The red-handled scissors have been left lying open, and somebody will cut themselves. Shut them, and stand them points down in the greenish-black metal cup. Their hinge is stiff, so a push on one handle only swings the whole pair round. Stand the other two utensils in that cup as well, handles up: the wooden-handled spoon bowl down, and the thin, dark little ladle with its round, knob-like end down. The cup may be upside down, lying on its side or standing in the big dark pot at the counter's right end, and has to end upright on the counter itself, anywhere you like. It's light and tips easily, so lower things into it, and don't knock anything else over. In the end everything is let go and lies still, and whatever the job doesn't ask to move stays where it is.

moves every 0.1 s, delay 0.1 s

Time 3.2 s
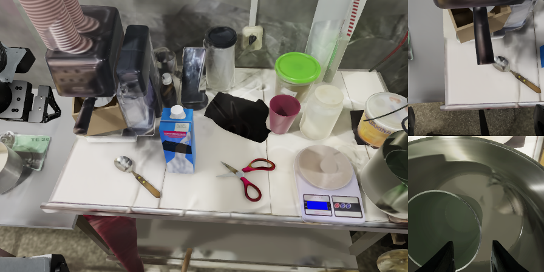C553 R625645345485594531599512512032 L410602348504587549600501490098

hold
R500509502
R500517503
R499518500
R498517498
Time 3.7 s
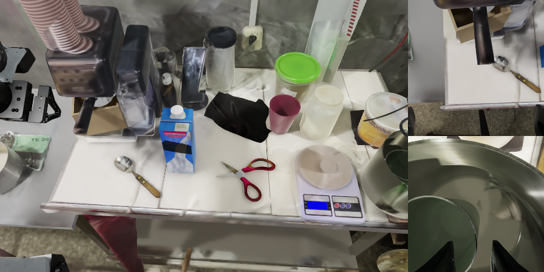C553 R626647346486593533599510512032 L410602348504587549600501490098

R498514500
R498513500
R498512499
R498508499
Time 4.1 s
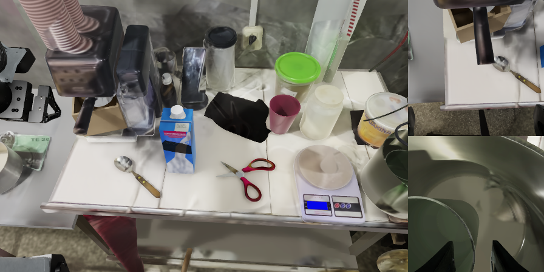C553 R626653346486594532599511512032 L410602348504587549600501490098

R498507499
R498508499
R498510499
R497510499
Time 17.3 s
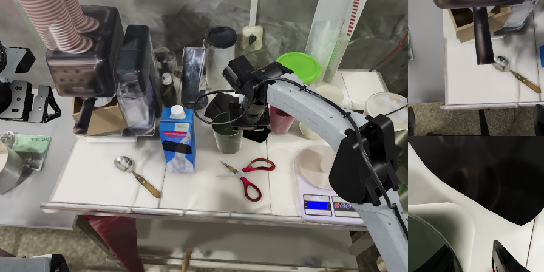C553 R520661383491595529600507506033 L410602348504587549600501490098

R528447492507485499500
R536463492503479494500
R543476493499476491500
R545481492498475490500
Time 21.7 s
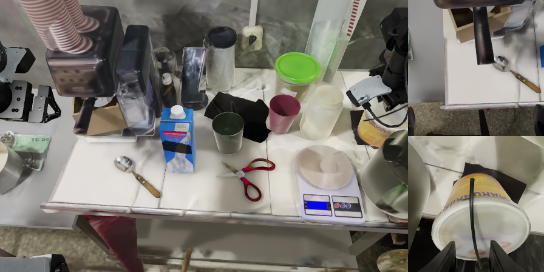C553 R611636380523597512474494596029 L410602348504587549600501490098

R500493499
R500494499
R500496499
hold
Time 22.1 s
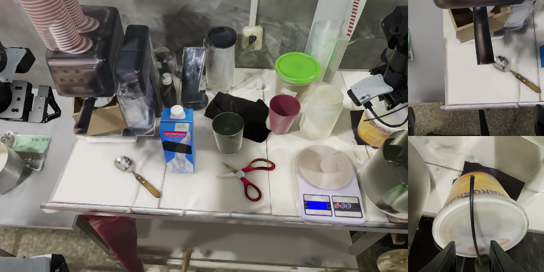C553 R611635379523596514474492596029 L410602348504587549600501490098

hold
hold
R503512502500501500495
R506521504500501500495
R505519501
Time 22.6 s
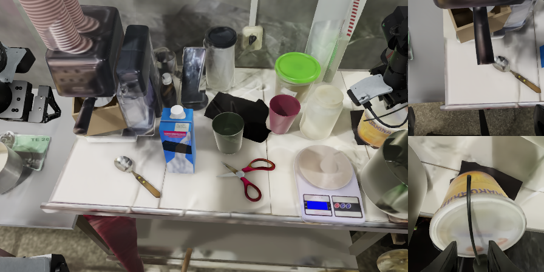C553 R611636380523596515474491596025 L410602348504587549600501490098

R504517500
R503515501
R503516501
R502510499
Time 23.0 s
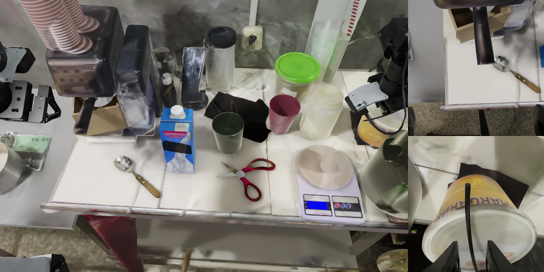C553 R613643381523596514475492596024 L410602348504587549600501490098

R501507499
R500506499
R500506499
R500504499
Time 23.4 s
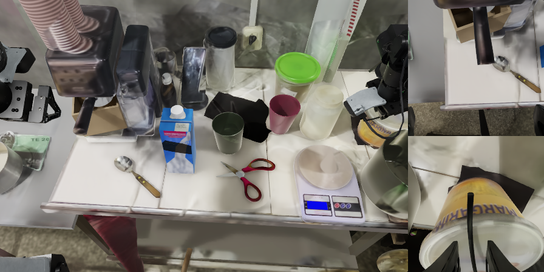C553 R613647381523596514475492597024 L410602348504587549600501490098

R500504500
R500505500
R500506499
R500504499
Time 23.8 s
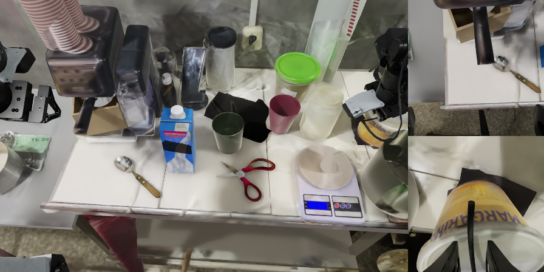C553 R613649381523596514475492596024 L410602348504587549600501490098

R500502499
R500502499
R500503499
R500502499
R500502499
R500502499
R500502499
R500502499
R500502499
R500502499
R500502499
R500502499
R500502499
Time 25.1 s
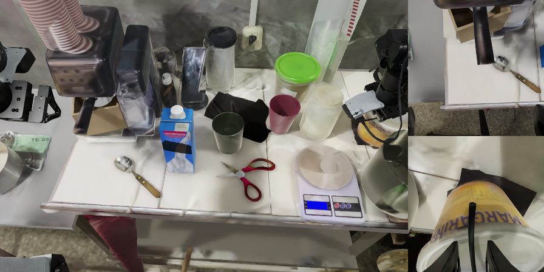C553 R613649381523596514475492596024 L410602348504587549600501490098

R499503500499500500495
R499504500499500500495
R499504500499500500478
R499503500500500500480
R499503501500500500496
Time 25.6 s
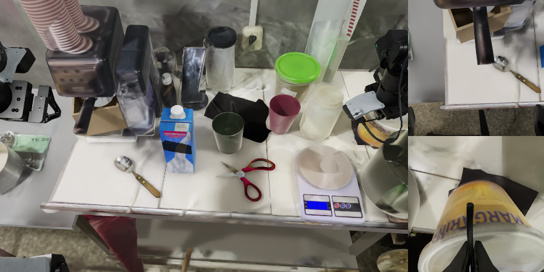C553 R613649381524596514475492596005 L410602348504587549600501490098

R499503501500500501495
R499503501500500501495
R499503501
R499503500
R499503500
R499502500
R499502500
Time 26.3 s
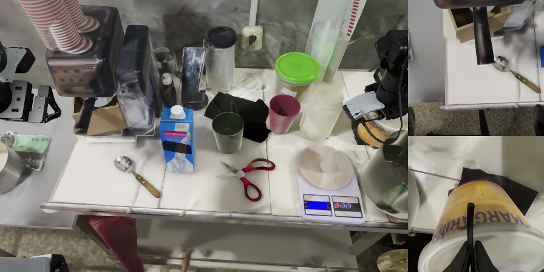C553 R613649381524596514475492596005 L410602348504587549600501490098

R499502500
R499502500
R499502500
R499502500
R499502500
R499502500
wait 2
R499490499
R499478498
R488467497501502505495
R478458501504505508495
R467460502506508513495
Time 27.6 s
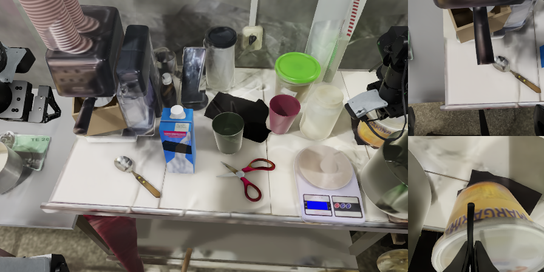C553 R612645377521597510476495597005 L410602348504587549600501490098

R460467502507510516495
R460477502506509515495
R457479499505510516495
R455476498505511518495
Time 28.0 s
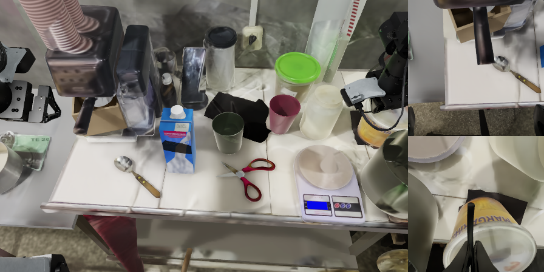C553 R603638376508599511485490598005 L410602348504587549600501490098

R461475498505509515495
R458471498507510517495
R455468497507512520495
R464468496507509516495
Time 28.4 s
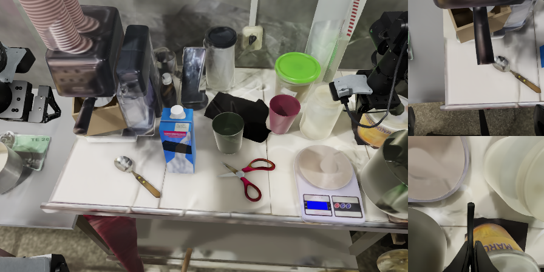C553 R591637375494599510497490599005 L410602348504587549600501490098

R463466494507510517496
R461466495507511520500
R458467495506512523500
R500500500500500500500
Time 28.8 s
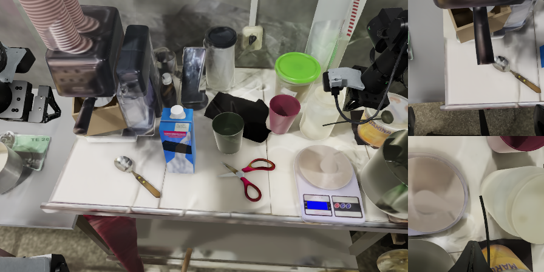C553 R583634374481597513508488599000 L410602348504587549600501490098

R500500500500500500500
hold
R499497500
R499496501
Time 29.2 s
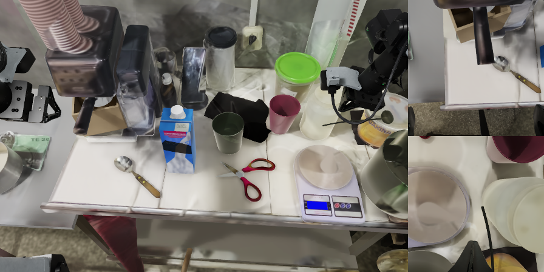C553 R580634374476596513511489599000 L410602348504587549600501490098

R498495501
R499498501504500497514
R500499501507501494506
R503500498511503490500
R504491496516504486500
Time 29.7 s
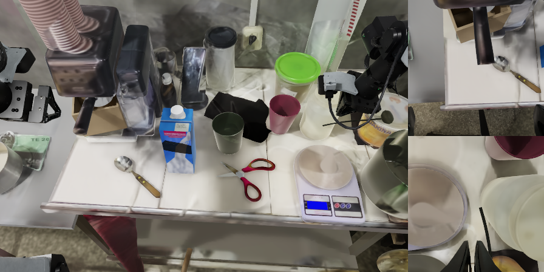C553 R581639375478596515512487598005 L410602348504587549600501490098

R504486495519505484505
R506487495519506482505
R509491495518507482505
R510494495518508481500
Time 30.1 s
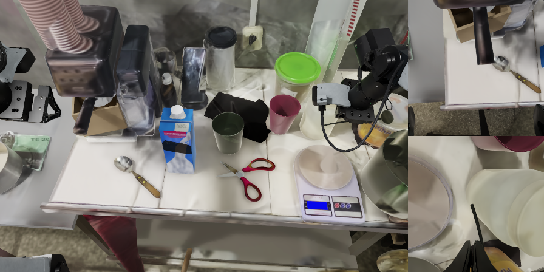C553 R580642375492594534510467594005 L410602348504587549600501490098

R511494496518508481500
R511492496519508481500
R512491497519509481500
R512490497519509481500
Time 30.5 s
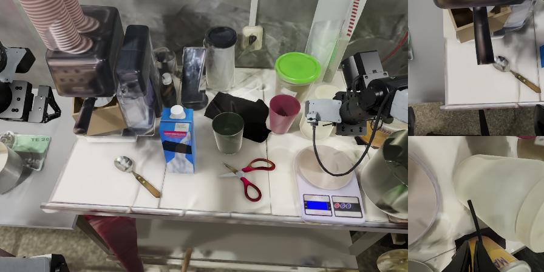C553 R582646375508586550507449586006 L410602348504587549600501490098

R512490497519509481506
R513490497519509481506
R513489497519509480505
R513489496519509480500
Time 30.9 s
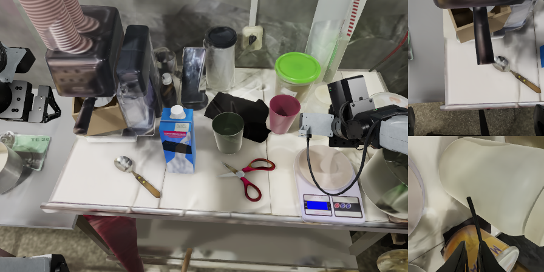C553 R583650375524572565502433574012 L410602348504587549600501490098

R513489496519509480500
R513489495519509479500
R513490495517509479505
R512496494515509478505
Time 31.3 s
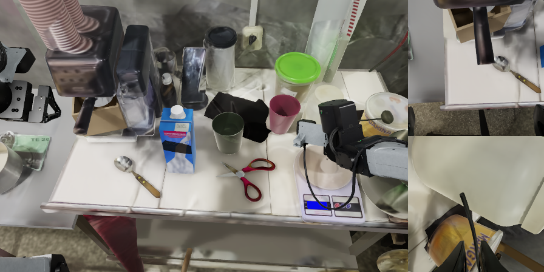C553 R585650375537550578495417556015 L410602348504587549600501490098

R512502496508507482500
R512506496500506486500
R510501500500505490500
R508496504502504494500
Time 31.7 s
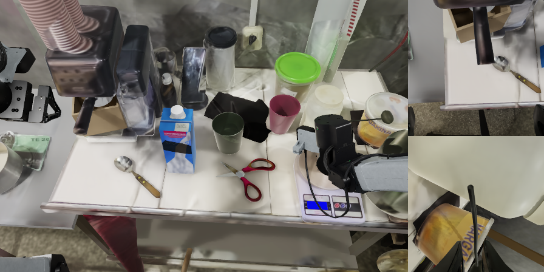C553 R587652375546536581485413548018 L410602348504587549600501490098

R508499505502503495500
R507500504501503495500
R507499502500503496500
R506497500500503497500
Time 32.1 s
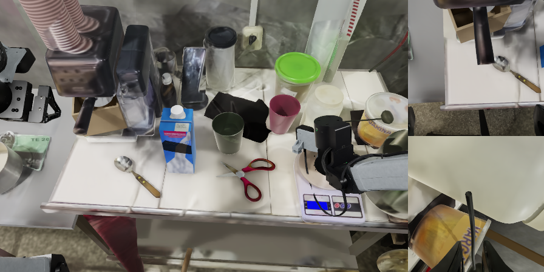C553 R587653377547533581482413546018 L410602348504587549600501490098

R505494500501503498500
R505494500501503498500
R505494500501503498500
R505494501501503498500
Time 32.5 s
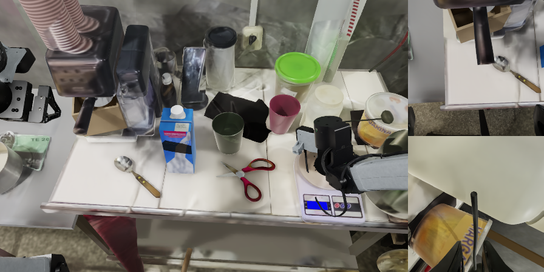C553 R588653377548533581482413547018 L410602348504587549600501490098

R503495501501503499500
R501495502
R500496502
R499496503
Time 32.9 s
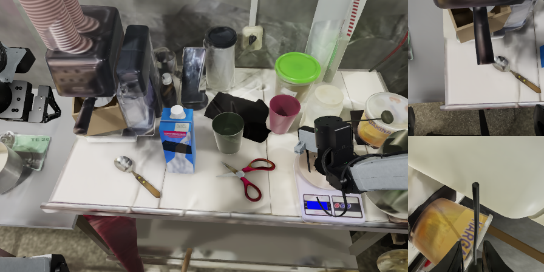C553 R589653376551532580481414547018 L410602348504587549600501490098

R498497503
R498497503
R499499501
hold
